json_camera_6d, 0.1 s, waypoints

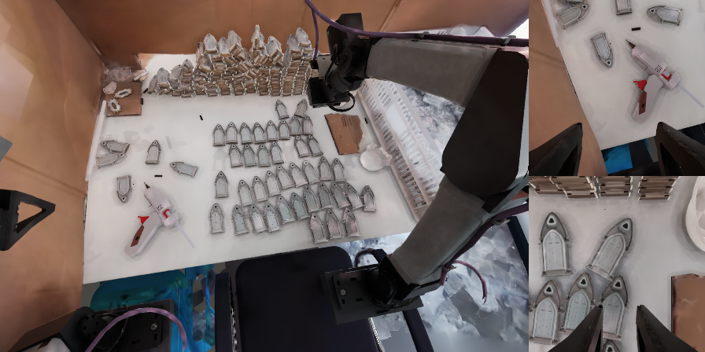R 148 -214 603, -15 -2 99, 98 -13 14, 22. L -335 43 292, -2 -1 100, 99 12 2, 50. Camera 548, 6 -41 -91
{"right": {"position": [0.148, -0.214, 0.603], "rotation": [-0.129, -0.991, -0.039, 0.981, -0.133, 0.144], "gripper": 0.022}, "left": {"position": [-0.335, 0.043, 0.292], "rotation": [0.121, -0.993, -0.003, 0.992, 0.121, 0.017], "gripper": 0.050}}

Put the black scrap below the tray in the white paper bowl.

{"right": {"position": [0.081, -0.213, 0.594], "rotation": [-0.142, -0.983, -0.119, 0.977, -0.159, 0.145], "gripper": 0.022}, "left": {"position": [-0.334, 0.043, 0.292], "rotation": [0.122, -0.993, -0.004, 0.992, 0.122, 0.017], "gripper": 0.050}}
